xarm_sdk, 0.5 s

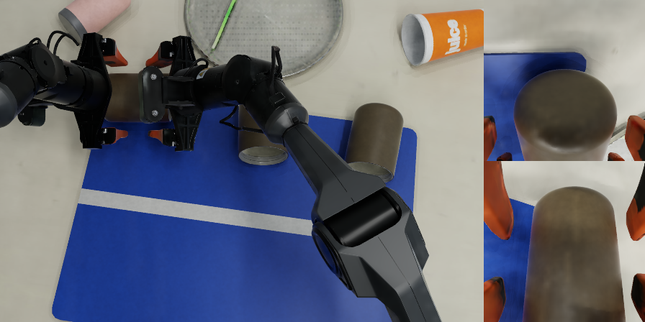R 450 140 55, 17 67 -73, 93 13 34, 100. L 445 199 56, 34 -30 -89, 94 11 32, 100. Camera -12 -42 993, 37 4 -93, 11 -99 0
right.set_servo_cartesian([450.0, 139.5, 54.9, 154.7, -36.6, 113.6])
right.set_gripper_position(850)
left.set_servo_cartesian([444.9, 199.1, 56.3, 160.3, 18.9, 90.2])
left.set_gripper_position(850)

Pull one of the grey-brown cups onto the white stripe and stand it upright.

right.set_servo_cartesian([455.4, 145.2, 41.7, 154.7, -36.6, 112.8])
left.set_servo_cartesian([455.5, 195.3, 42.1, 158.7, 18.4, 89.2])
